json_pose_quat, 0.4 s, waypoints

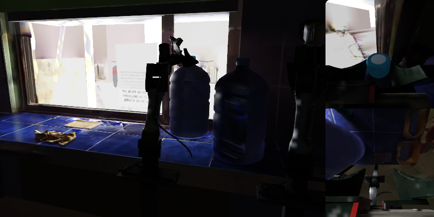R 275 -294 327, 49 -1 -87, 0 -100 1, 87. L 607 216 422, 63 -74 23, -76 -65 0, 65. Camera -852 -73 475, 93 30 -22, 31 -95 0
{"right": {"position": [0.275, -0.294, 0.327], "rotation": [0.007, 0.967, 0.003, 0.254], "gripper": 0.087}, "left": {"position": [0.607, 0.216, 0.422], "rotation": [0.327, 0.562, -0.259, 0.714], "gripper": 0.065}}

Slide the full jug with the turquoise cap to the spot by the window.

{"left": {"position": [0.609, 0.219, 0.445], "rotation": [0.265, 0.537, -0.168, 0.783], "gripper": 0.066}}
